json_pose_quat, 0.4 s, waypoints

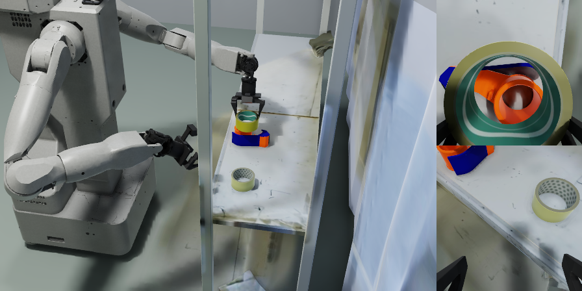R 483 -182 131, 60 51 -62, 65 -76 0, 89. L 629 127 122, 3 -34 -94, -100 -7 -1, 89. Base. Camera 842 -1698 1372, -14 78 -61, 98 18 0
{"right": {"position": [0.483, -0.182, 0.131], "rotation": [0.153, -0.844, -0.312, -0.409], "gripper": 0.089}, "left": {"position": [0.629, 0.127, 0.122], "rotation": [0.113, 0.720, -0.672, 0.129], "gripper": 0.089}, "base": [0.000, 0.000, 0.000]}

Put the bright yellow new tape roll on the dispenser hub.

{"right": {"rotation": [0.152, -0.844, -0.312, -0.410], "gripper": 0.090}, "left": {"position": [0.615, 0.141, 0.113], "rotation": [0.117, 0.721, -0.672, 0.123], "gripper": 0.048}}
